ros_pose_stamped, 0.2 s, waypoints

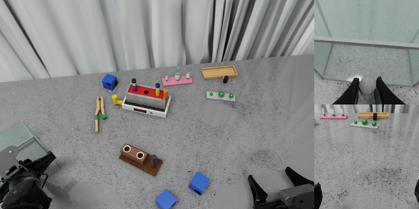R 179 -283 55, 97 6 -25, 7 -100 3, 100. L 289 388 65, 63 53 -57, 65 -76 1, 17. Camera 8 50 657, 60 -8 -80, -14 -99 0
right_pose: {position: {x: 0.1786, y: -0.2834, z: 0.0548}, orientation: {x: -0.789, y: -0.036, z: -0.614, w: 0.009}}
right_gripper: {position: 0.0996}
left_pose: {position: {x: 0.2888, y: 0.3882, z: 0.0648}, orientation: {x: -0.831, y: -0.308, z: -0.436, w: 0.158}}
left_gripper: {position: 0.0173}

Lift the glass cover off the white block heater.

right_pose: {position: {x: 0.1786, y: -0.2835, z: 0.0547}, orientation: {x: -0.789, y: -0.036, z: -0.614, w: 0.009}}
left_pose: {position: {x: 0.2860, y: 0.3901, z: 0.0626}, orientation: {x: -0.831, y: -0.312, z: -0.432, w: 0.161}}
left_gripper: {position: 0.0000}
